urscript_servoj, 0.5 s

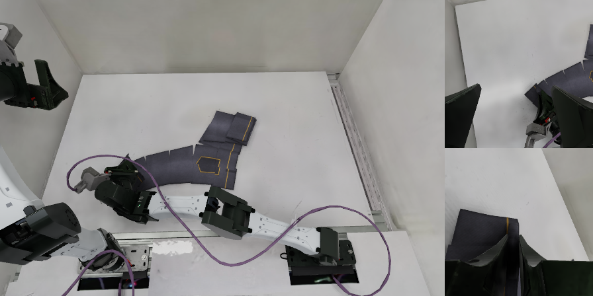R joints 77 166 139 10 51 -39, 298 309 61, 90 40 -20, 39 -49 78, 11. L joints 32 84 112 -68 40 27, 330 400 396, 83 -20 -51, -23 -97 2, 86. Camera -107 2 856, 50 -3 -87, -3 -100 1
servoj([1.3399, 2.8915, 2.4254, 0.1667, 0.8951, -0.6815]) # right
rq_move(221) # right
servoj([0.5558, 1.4705, 1.9486, -1.1829, 0.6947, 0.4628]) # left
rq_move(2) # left

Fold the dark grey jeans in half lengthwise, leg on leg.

servoj([1.3378, 2.8903, 2.4196, 0.1803, 0.8897, -0.6852]) # right
rq_move(255) # right
